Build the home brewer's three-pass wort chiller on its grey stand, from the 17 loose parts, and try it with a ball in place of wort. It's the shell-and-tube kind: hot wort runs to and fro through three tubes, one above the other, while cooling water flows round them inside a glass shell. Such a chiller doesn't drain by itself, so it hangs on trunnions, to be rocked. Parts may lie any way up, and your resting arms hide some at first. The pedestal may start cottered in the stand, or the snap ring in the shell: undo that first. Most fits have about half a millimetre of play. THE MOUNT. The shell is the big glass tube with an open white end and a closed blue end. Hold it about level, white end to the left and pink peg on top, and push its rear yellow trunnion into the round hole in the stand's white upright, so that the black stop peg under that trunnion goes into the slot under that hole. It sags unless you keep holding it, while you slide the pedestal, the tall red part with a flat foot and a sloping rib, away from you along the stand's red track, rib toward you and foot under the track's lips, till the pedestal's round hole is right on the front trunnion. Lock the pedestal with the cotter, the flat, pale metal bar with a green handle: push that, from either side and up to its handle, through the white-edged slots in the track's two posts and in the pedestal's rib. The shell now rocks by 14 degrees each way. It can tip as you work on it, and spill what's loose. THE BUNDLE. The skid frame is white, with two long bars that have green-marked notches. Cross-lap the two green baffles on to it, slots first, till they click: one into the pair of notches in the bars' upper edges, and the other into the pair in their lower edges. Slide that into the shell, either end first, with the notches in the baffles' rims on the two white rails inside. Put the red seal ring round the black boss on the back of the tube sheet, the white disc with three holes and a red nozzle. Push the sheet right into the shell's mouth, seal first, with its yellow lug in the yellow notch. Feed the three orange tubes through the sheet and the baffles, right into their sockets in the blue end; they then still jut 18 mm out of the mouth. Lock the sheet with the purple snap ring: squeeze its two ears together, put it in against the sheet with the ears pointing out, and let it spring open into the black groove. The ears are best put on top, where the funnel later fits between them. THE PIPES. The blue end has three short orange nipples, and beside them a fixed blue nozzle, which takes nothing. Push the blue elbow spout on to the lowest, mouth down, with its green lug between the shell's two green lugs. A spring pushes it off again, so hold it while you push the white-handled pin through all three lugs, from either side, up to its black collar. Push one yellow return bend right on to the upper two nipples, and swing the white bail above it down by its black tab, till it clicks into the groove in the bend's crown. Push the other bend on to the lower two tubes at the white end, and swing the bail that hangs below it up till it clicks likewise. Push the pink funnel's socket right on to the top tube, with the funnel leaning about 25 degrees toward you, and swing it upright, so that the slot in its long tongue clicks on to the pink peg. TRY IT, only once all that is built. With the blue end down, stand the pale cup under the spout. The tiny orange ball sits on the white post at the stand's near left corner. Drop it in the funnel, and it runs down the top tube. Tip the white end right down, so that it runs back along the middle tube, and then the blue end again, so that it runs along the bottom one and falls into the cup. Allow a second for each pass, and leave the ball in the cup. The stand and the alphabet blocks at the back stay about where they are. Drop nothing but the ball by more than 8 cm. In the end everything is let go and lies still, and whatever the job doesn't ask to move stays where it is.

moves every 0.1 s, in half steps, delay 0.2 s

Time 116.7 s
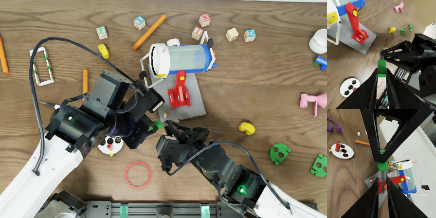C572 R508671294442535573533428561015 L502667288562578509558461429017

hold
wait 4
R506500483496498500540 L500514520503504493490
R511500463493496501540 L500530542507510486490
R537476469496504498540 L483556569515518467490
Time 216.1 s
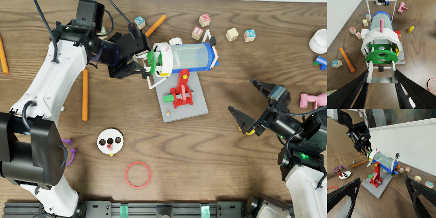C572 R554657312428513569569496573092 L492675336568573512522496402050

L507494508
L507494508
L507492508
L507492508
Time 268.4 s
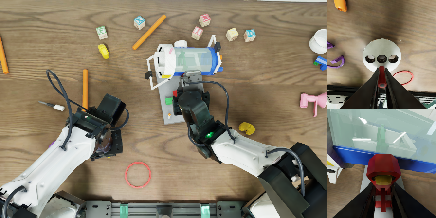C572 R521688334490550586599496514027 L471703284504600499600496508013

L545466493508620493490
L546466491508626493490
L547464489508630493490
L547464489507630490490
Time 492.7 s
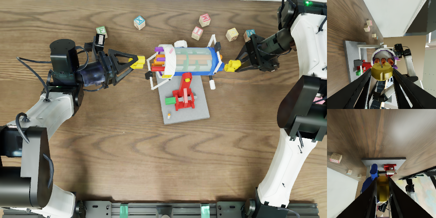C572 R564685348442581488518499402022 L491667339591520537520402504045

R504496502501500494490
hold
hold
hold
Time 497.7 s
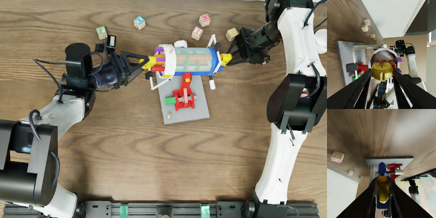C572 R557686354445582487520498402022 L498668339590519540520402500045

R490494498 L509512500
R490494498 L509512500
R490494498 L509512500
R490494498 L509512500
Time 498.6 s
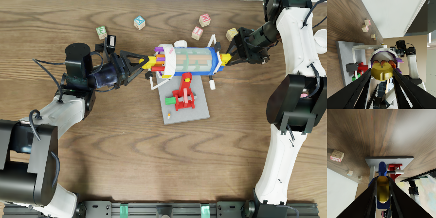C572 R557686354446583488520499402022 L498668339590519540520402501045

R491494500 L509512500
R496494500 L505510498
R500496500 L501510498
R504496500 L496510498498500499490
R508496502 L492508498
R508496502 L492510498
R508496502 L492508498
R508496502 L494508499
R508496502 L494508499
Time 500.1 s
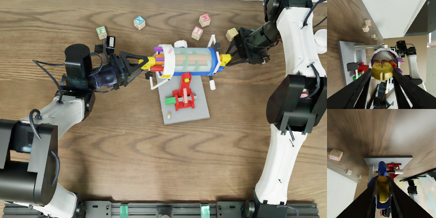C572 R557685353445583487522499402022 L498669339590519540520402501045

R508504506
R511508505 L500496500
R510508502 L498496499
R508506502 L497496501
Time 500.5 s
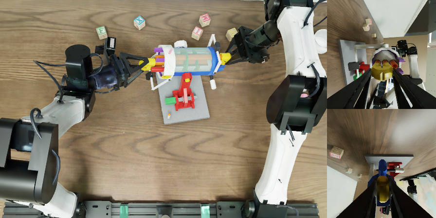C572 R556684354444582487522500402022 L498670339590519539520402502045

R508504502
R508504502 L497496501
R508504502 L499496502
R508504502 L499496502
R506504501 L499496502
R504502500 L499496502
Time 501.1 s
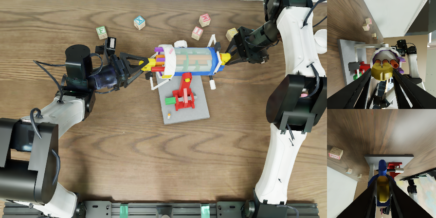C572 R557685354443581487521499402022 L498670339590519539520402502045

L499496502
L499496502
L499496502
L499496502
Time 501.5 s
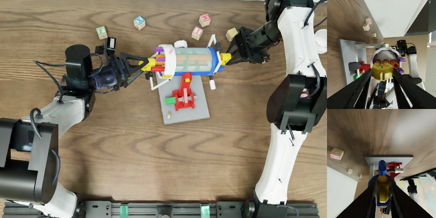C572 R557685354444582487521499402022 L498670339590519539520402502045

hold
hold
L499496502
R496500498 L502496501
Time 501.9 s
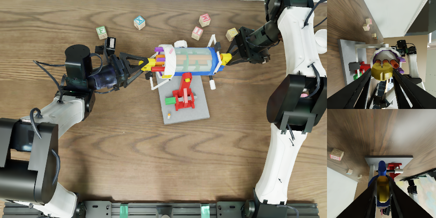C572 R557685354444582487521499402022 L498670339590519539520402502045

R494500499 L504498502
R492500498498500499490 L505498503
R492500498 L508498502
R492500498 L510500502
R490500498 L511500505
R490500498 L508500506
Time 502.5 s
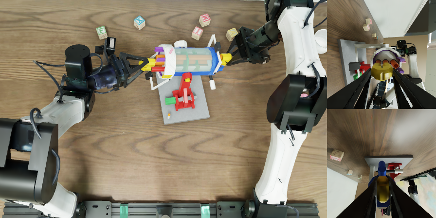C572 R557685354445582487520498402022 L498670339590519539520402502045

R490500498 L508500506
R490500498 L506500505
R490500498 L506500505
R490498498 L507502503
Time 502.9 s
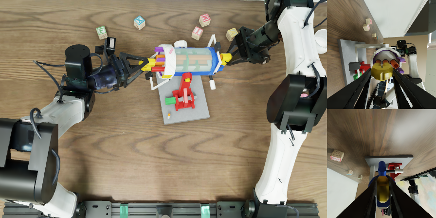C572 R557685354445582487520498402022 L498670339590519539520402502045

R495498497 L505502503
R494498499 L503504504
R495498497 L501502503
R495498497
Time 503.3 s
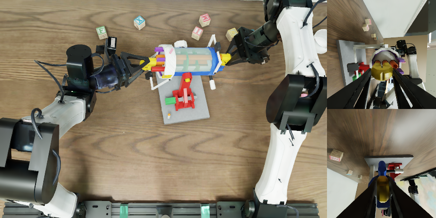C572 R557685354445582487520498402022 L499670339590519540520402502045

R495498497
R495498497
R495498497
R496498500
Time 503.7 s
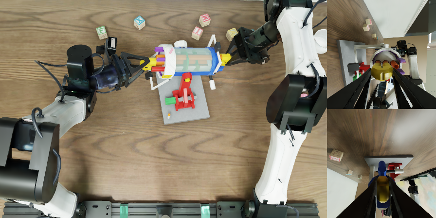C572 R557685354445582487520498402022 L499670339590519540520402502045

R496498500
R496498500
R496498500
R494496499 L502500501
R492496498 L506502501
R492494498 L508502502
R489494499 L508502502
R487492498 L505500503
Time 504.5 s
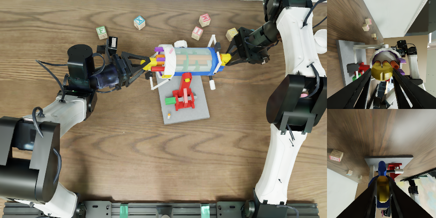C572 R557685353445583487520498402022 L500670339590519539520402502045

R485492499 L505500503
R485492499
R485492499
R486492498
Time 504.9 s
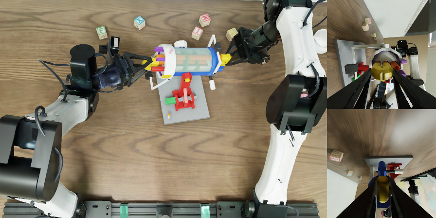C572 R557685353446583487520498402022 L501670339590519539520402502045

R485492499
R485492499
R487492500
R487492500
R487492500
R487492500
R487494500
R487492500
R485492499
R487492500
R487494500
R487492500
R488492501
R491490500
R493490501
R495488502
R495488502
R494490504
R496490505
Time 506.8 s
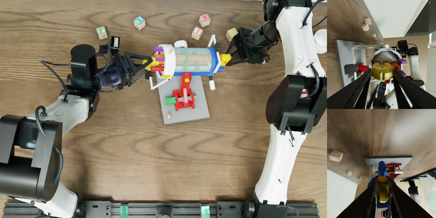C572 R557685353447583487520497402022 L501670340590519540520402502045

R509494504
R517496506
R517498506
R515498505
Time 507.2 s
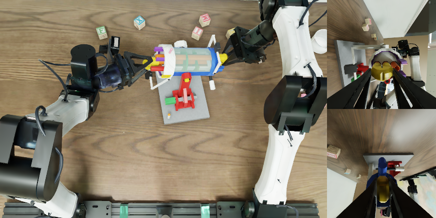C572 R554684353445583486522498402022 L501670340590519540520402502045

R514500504
R512500503
R510502502
R510502502
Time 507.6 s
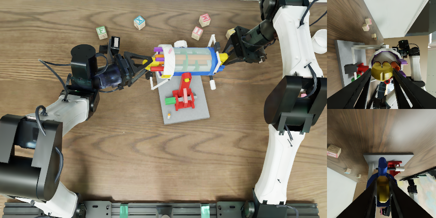C572 R554683353445582486522499402022 L501670340590519540520402502045

R510504502
R508504502
R505502503
hold
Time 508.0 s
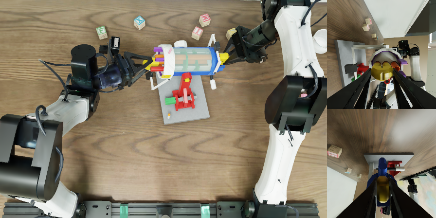C572 R555684353444582487521498402022 L501671340590519540520402502045

hold
hold
hold
R498500499501502498490 L500498500
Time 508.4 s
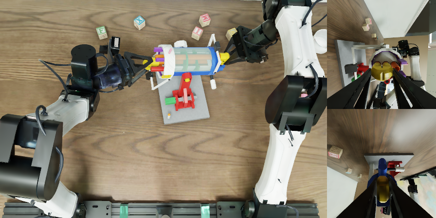C572 R555684353444582487521499402022 L501671340590519540520402502045

R494500499 L502498501
R489500495 L504500500
R486500493499502497490 L504500502501502498490
R482496491 L505502503
R482492491 L505504503
R484490492 L505506503
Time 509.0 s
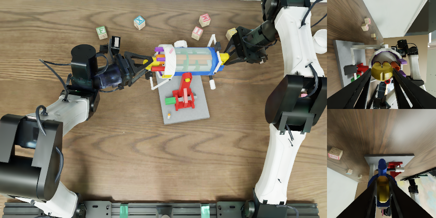C572 R555685354444582487520498402022 L501670340590518539519402501045

R484490492 L505506503
R484492492 L505506503
R484490492 L505506503
R484490492 L505506503
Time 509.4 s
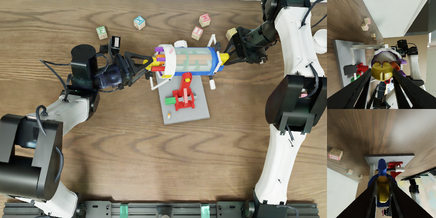C572 R555685353444582487519498402022 L501670340590518539519402501045

R486492493 L504504502
R492494494 L504504502
R494496495 L504504502
R493496497 L504504502
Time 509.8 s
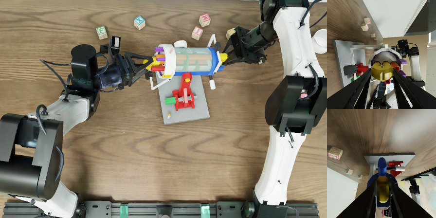C572 R554684353445583488519498402022 L501670340590518539519402501045

R493496497 L504502502
R494498499 L504502502
R494498499 L504502502
R494498499 L504502502
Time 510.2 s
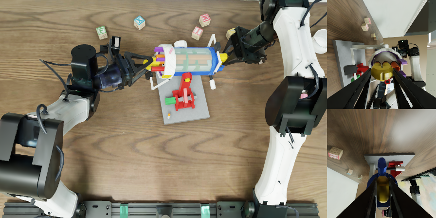C572 R554684353446583488519498402022 L501670340590518539519402501045

R494498499 L504502502
R494498499 L504502502
R494498499 L504502500
R494498499 L504502502
R494498499 L504502502
R496498500 L504502500
R496498500 L504502500
R496498500 L504502500500500500514
R496498500 L504502502500500500511
R496498500 L504502500500500500509
R496498500 L499506502
L496504503
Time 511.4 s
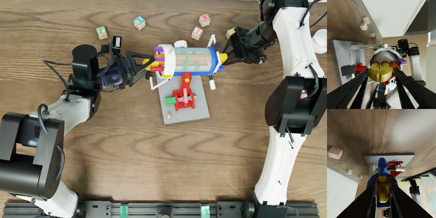C572 R554684353446583488519498402022 L502670340591517538519402500055

L496504503
R496498500 L496502503
L496502503
L496502503
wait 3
L492498498
L486496496
L482496491
L478492490
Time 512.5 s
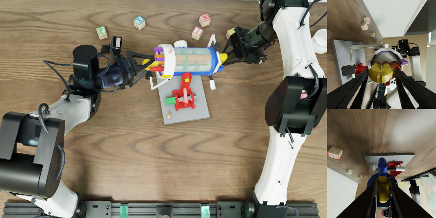C572 R554684353446583488519498402022 L502671340590518539519402501055

L478488485
L482486478504504500500
L482482474507506499500
L481480471507506499500
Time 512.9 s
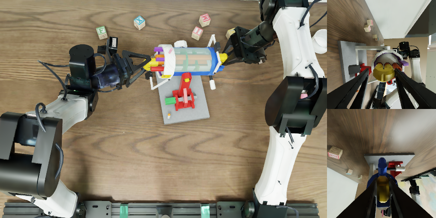C572 R554684353446583488519498402022 L498672341589519541519402504055

L481488469506508501500
L484492468507508503500
L488492470513510506500
L491492472514512507500
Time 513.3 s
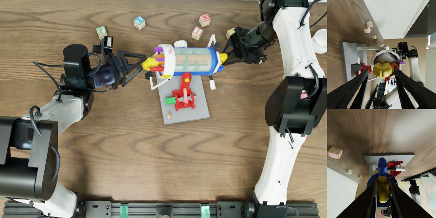C572 R554684353446583488519498402022 L496670340589519541520402503055

L492492474518512509500
L493492477520512509500
L491490478531516515500
L486488478539522521500
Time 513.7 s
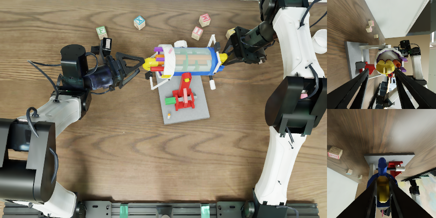C572 R554684353446583488519498402022 L495672339589522539524403499055

L483484479555530528500
L484474483571536532500
L485472484589546536500
L486476482599552538500
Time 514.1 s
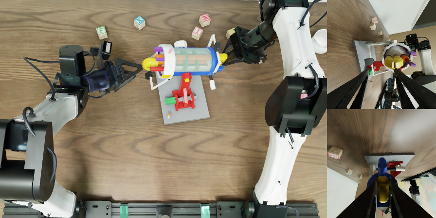C572 R554684353446583488519498402022 L492677335590530533536408487055

L493488492609560541500
L499502502613564542500
L506526512613568542500
L509542513610570543500
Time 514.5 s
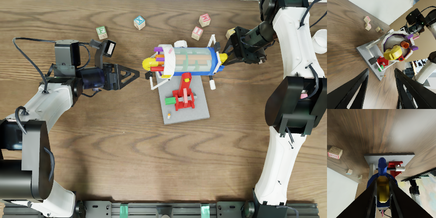C572 R554684353446583488519498402022 L489680333589538523544430444055

L512544512602568537500
L510542511595566532500
L511530505577556523500
L511522501562546518500
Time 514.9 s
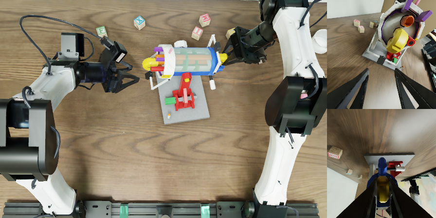C572 R554684353446583488519498402022 L488690335587548513531470410055

L510510498542530509500
L508502497527520504500
L507500494513512500500
L507498494507508499500
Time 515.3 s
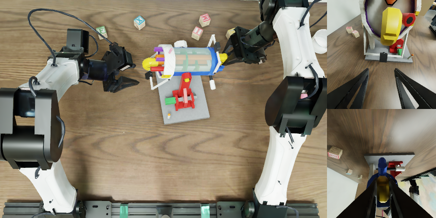C572 R554684353446583488519498402022 L487695336584553510516494401055

L508498493504506497500
L508498493504504497500
L506498492
L505500494
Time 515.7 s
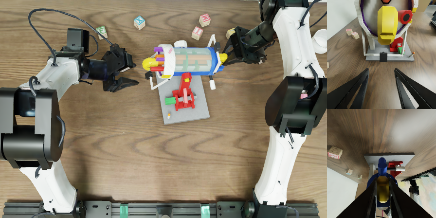C572 R554684353446583488519498402022 L487695337584553510514497401055

L503500493
L503500493
L503500493
L502500492
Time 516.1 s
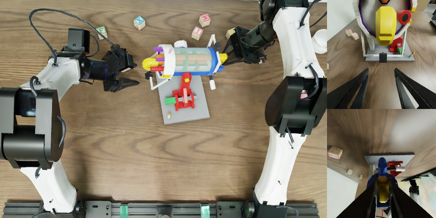C572 R554684353446583488519498402022 L488695337584553510513498401055

L501498494
hold
hold
hold
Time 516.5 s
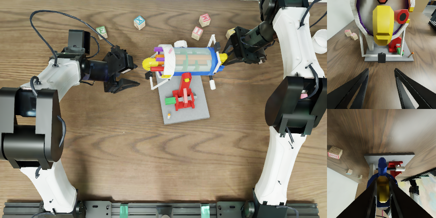C572 R554684353446583488519498402022 L488695336585552509513497401055

L499496502
hold
L499496502
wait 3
L510510498496498500489
L520524494494496499489
L529528494491498500494
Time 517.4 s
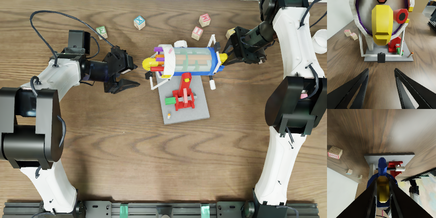C572 R554684353446583488519498402022 L488695336585552510513498401050

L531530495487498500500
L528528502488496501500
L523534502488496501500
L517542497485494504500
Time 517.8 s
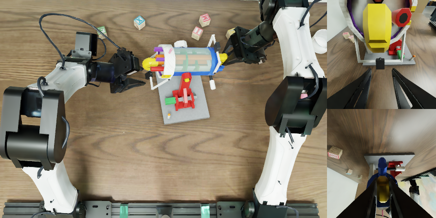C572 R554684353446583488519498402022 L494696336586550510511500401044

L512544497485494504500
L505534503490496506500
L503526508495498506500
L500524509497498507500
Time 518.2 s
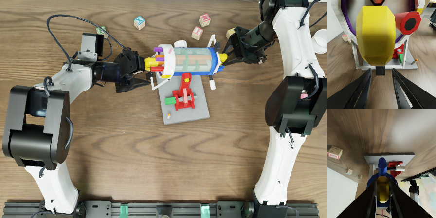C572 R554684353446583488519498402022 L497696336587549510512499401044

L498522508497498507500
L498522508495498506500
L498522510495498506500
L499522511497498507500
L499522511497498505500
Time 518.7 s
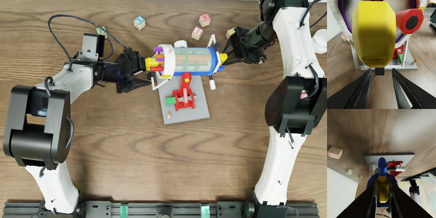C572 R554684353446583488519498402022 L497697336586549509512498401044

L498518508
L498508508
L499502506
hold
